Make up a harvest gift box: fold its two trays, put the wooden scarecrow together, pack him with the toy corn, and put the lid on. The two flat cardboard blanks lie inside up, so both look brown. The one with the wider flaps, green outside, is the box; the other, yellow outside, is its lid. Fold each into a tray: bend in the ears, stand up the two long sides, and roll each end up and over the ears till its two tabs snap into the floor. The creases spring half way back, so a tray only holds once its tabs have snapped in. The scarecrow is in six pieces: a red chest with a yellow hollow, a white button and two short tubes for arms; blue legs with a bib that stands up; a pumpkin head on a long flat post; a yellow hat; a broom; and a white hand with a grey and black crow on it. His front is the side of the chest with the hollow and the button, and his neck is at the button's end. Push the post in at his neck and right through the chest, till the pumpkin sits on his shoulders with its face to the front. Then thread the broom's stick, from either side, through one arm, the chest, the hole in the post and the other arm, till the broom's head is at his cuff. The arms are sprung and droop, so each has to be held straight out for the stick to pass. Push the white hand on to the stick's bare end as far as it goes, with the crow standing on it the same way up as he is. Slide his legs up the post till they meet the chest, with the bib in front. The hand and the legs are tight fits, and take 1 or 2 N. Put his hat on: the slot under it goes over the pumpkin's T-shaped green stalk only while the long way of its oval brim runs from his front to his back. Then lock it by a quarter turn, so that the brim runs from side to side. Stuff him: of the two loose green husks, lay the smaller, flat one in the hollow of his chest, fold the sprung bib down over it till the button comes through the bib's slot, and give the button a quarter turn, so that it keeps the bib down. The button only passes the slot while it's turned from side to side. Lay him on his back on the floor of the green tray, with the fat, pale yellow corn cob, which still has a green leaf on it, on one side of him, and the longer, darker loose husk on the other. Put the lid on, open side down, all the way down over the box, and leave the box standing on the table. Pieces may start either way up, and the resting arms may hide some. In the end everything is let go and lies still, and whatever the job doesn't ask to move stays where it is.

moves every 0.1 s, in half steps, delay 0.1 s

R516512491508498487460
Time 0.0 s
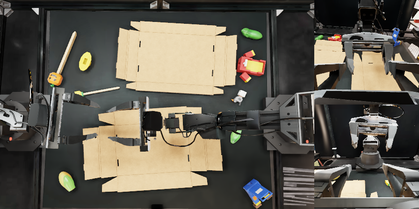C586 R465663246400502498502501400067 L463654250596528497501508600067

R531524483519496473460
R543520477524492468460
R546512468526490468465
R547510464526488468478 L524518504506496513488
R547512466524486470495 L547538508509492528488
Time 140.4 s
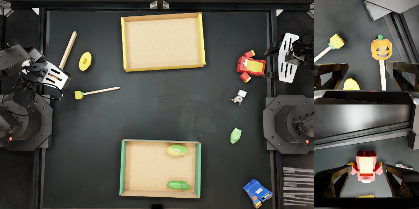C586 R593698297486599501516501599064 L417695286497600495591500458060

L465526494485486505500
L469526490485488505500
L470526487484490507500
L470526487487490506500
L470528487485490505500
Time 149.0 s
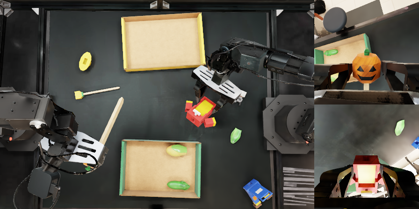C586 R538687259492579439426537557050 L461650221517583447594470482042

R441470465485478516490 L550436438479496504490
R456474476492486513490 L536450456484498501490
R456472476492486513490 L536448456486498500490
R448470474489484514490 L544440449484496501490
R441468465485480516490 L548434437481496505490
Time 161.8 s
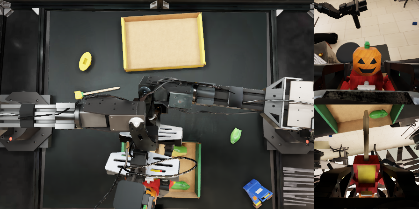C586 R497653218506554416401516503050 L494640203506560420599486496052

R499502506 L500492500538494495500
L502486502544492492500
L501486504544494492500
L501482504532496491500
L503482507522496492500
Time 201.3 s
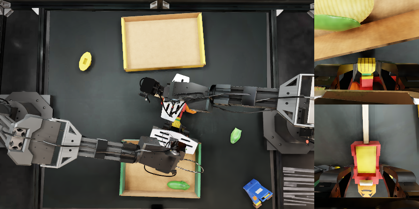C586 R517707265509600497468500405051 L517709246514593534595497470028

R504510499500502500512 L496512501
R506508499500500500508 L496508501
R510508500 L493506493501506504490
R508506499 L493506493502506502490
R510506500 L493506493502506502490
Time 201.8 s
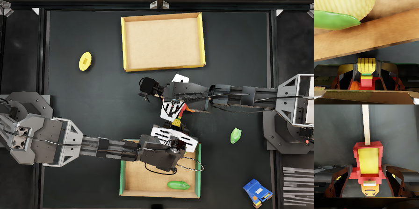C586 R516707265507600497467500406063 L518710247514593534595497470028

R510506500 L493504493502504502490
R510506500 L493504493
R508498501 L494504491
R504490503 L495502493
R504460501 L495502491
R504432503 L493504493
R502442502 L494502491
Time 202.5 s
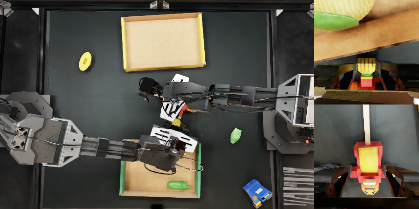C586 R517704265509600497467500406063 L518711247514593535595497469028

R530454505501500504505 L497500491500502502514
R562470507503498505505 L497500491500502502508
R586476517 L499500492
R569484521504500503500 L500500490
R575496524 L500500490
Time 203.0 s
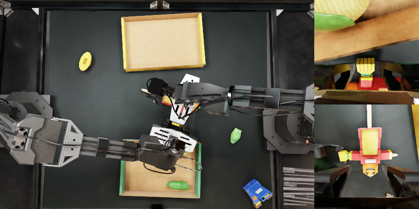C586 R525696263505600497469499405067 L517711247513593535595498468036

R587500526506502501500 L499500492
R597502525506502501500 L501500492
R577504524 L501500494
R577510522504502501500 L501498494
R588514522 L501500494
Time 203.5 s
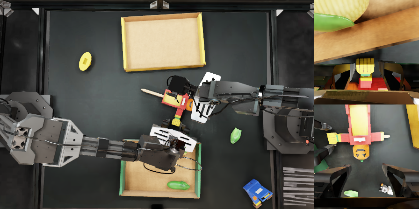C586 R539695265501600499468499405067 L517711247513593535595499469036

R597518523504504501500
R578516520
R580518518504504499500 L502500498498500500483
R590520518506506501500 L502498500498500500483
R596522517506506501500 L502500500500500500491
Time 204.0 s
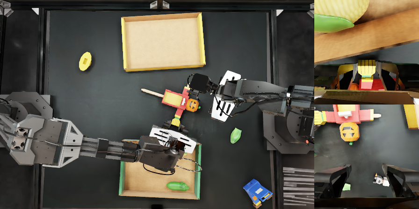C586 R554696266497600501466500406067 L517711246513593535595499468028

R578520516504506499500 L502500502500500498491
R571522515504506499500 L504498503500500498491
R567520512504506501500
R565520514504508501500
R557518512504508499500
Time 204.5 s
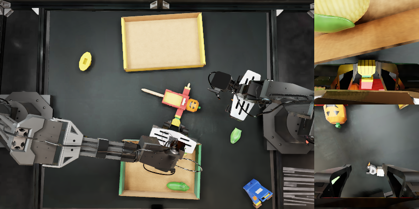C586 R565697268491600504462500407067 L517711246513593535595498468028

R551520509503506496500
R546520506503504496500
R541518507503504496500
R542518505501504494500
R539518507501504494500
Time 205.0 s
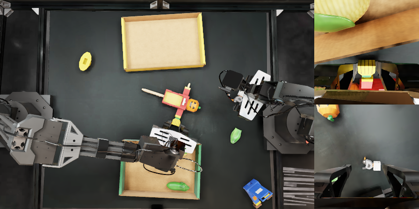C586 R570698269488599506459501409067 L517711246514593535595498468028

R541518507501504494500
R535518506501502494500
R530516505499502492500
R524516504499502492500
R524516502499502492500
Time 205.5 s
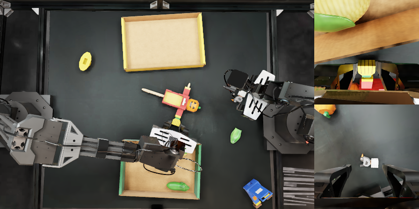C586 R572698269487599507459501409067 L517711246514593535595498468028

R524516502499502492500
R524516504499502492500
R520514504499502494500
R514510500
R506504501
R502504498
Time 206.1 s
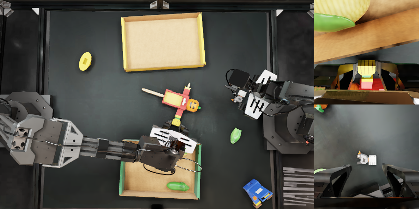C586 R575700270490599507458502409067 L517711246514593535595498468028

hold
hold
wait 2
R498514502
R497524504
R498528502
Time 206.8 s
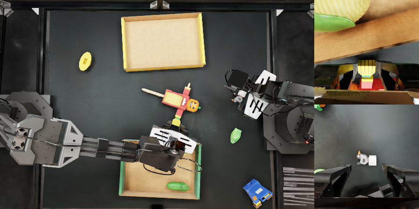C586 R575702270491599507458502409067 L517711246514593535595498468028

R500526502
R500522502
R500518502
R500516502
R500516502
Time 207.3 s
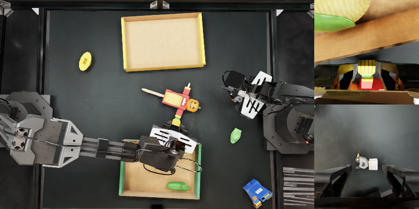C586 R574707270490599507458502409067 L517711246514593535595498468028

R498516502
R500512500
R502506500
hold
hold
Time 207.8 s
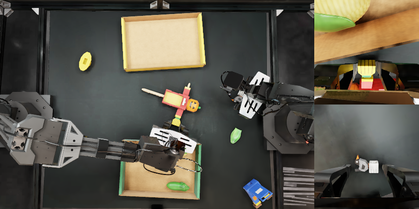C586 R574709270490599507458502409067 L517711246514593535595498468028

hold
R500500500500498500470
R502500498500498500470
R502500498500500500481
R502500500500500500489
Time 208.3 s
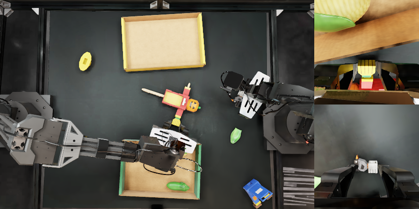C586 R574709270490599507459503409048 L517711246514593535595498468028

R500500500500500500489
R500500500500500500489
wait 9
R500470500500500500507
R500440500
R496448501506460499500
R489470504510418500500
R487486502511396498500
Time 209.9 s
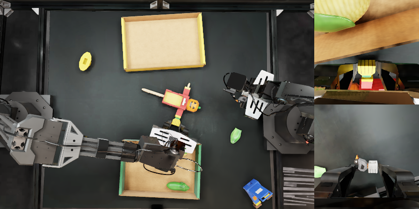C586 R576703270491599507481505402048 L517711246514593535595498468028

R487490502513392498500
R489492502513392496500
R490494500513392496500
R466490510503422492500
R441486522496450489500
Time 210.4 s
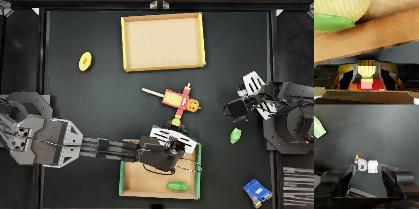C586 R574702271490599507560512421048 L517711246514593535595498468028

R441484526494472489500
R434482529493476493500
R427482532493474493507
R432482530493478495500
R500500500500500500500
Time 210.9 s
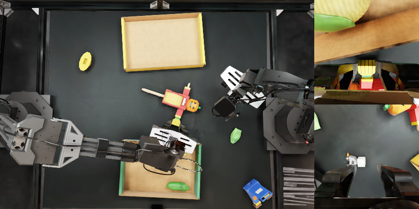C586 R561700276497600500577502437043 L517711246514593535595498468028

R500500500500500500507
R494498501
R487496502
R489494502500500502507
R489492502
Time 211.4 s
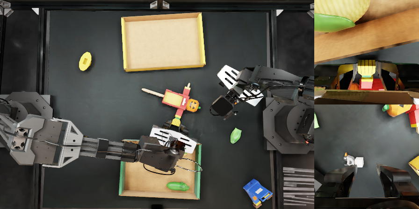C586 R562701276498600500577502437040 L517711246514593535595498468028

R489492502
R489492502
R494496501
R496498501
R496498501
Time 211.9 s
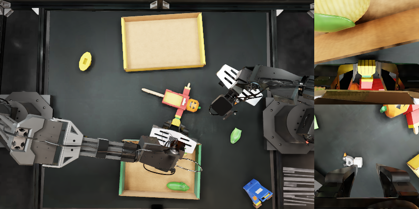C586 R561700276497600500577502436039 L517711246514593535595498468028

hold
hold
hold
R500500500500540498530
R500500500498582498530
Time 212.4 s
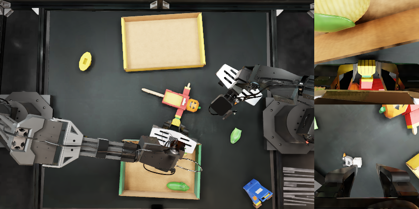C586 R561700277498600500572502430049 L517711246514593535595498468028

R500500500498604498518
R500500498498606498500
R500500498498608498500
R498498500500608500500
R498500502500608500500
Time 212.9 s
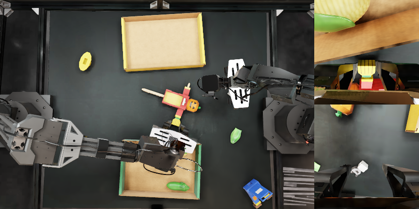C586 R562700276500600500492500400067 L517711246514593535595498468028

R497500504500608500500
R497500504498608498500
R497498504498610498500
R499498504500610498500
R499498504500608500500
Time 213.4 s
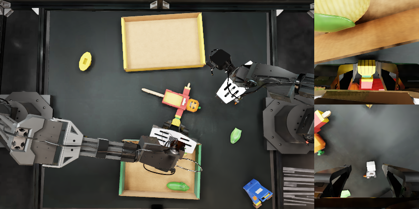C586 R561700276501600499417500444067 L517711246514593535595498468028

R499500504500608500500
R499498506500610500500
R506498501502582498500
R515500497505554497500
R519500493505540495500
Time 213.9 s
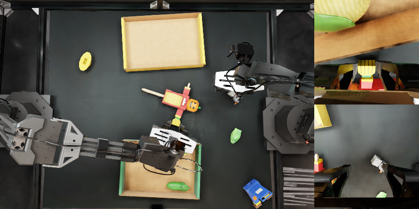C586 R561700277501600498401501514067 L517711246514593535595498468028

R524500490505538495500
R523500488507536495500
R525502486507534495500
R523502486507532497500
R522502490507530497500
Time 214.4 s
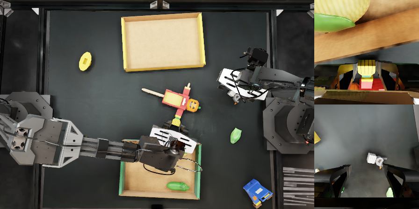C586 R565700275503600501410502544067 L517711246514593535595498468028

R520502491505522497500
R520502491505522497500
R522502490507526497500
R522504492507522497500
R516502493504510499500
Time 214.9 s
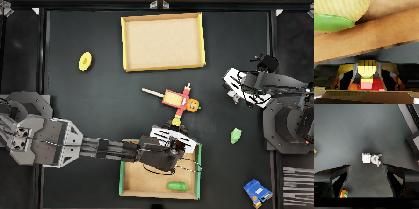C586 R567699273504600504421501562067 L517711246514593535595498468028

R513504496
R511504498
R508504499
R508502499
R509502497
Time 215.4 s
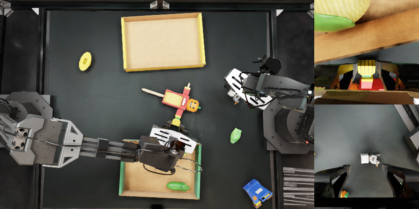C586 R568700273504600504422501563067 L517711246514593535595498468028

R506502499
R504502499
hold
hold
hold
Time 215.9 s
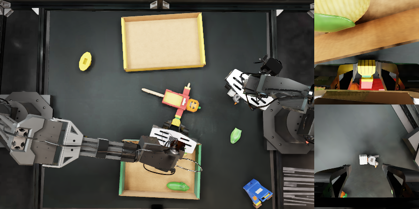C586 R569700273505600504422501562067 L517711246514593535595498468028

hold
R500510498
R502520498
R504530499498498498500
R506532499
R506530499
R506526499
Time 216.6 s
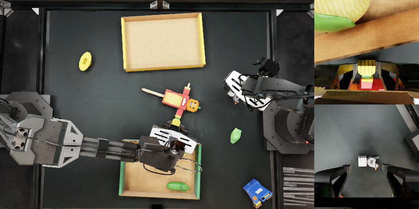C586 R569705272505600504421501562067 L517711246514593535595498468028

R506522501
R506516501
R506516501
R506518501500500498500
R506520501
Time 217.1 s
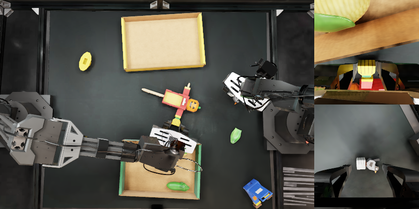C586 R569708272505600504421501561067 L517711246514593535595498468028

R506514501
R506508501
R504504501
R504504501
R506504501
R506504501498500498470
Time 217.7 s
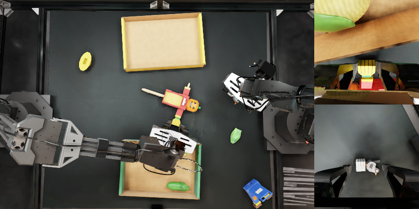C586 R570709272505600505421501561067 L517711246514593535595498468028

R504502501498500498470
R502502500498500500481
R500502500500500500487
R502502500500500500487
R502500500500500498487
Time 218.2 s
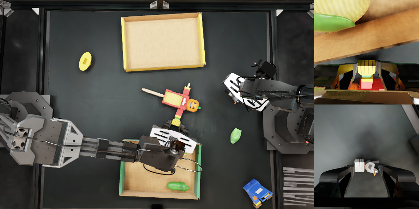C586 R570710272505600504421501561051 L517711246514593535595498468028

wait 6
R500472500
R500442500
R467442514500490502490
R435462525500482502490
R426480529500480500490
R421484531500480500490
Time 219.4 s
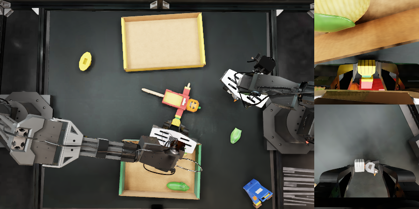C586 R564703275508600504417505555051 L517711246514593535595498468028

R417484532500478502490
R420484528499478504490
R420484528499478504490
R415482530501478504490
R417480530503480505490
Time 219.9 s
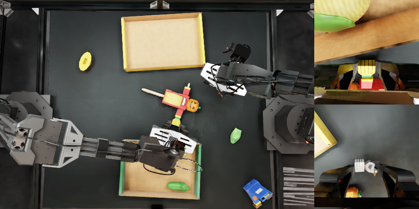C586 R549701282508600504409506541051 L517711246514593535595498468028

R420490526501480504490
R424498525500480502490
R431500522500482502490
R444496516500486502490
R462502507501492504490
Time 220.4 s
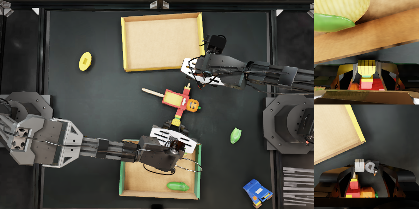C586 R537703287510599504405508529050 L517711246514593535595498468028

R475508502503496505490
R482510501503496505490
R484506499503498505490
R486500498
R489500496
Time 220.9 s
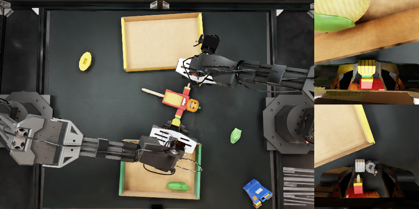C586 R535707288510599504404508528049 L517711246514593535595498468028

R489504496
R491506496
R493508495
R492500497
R491496496
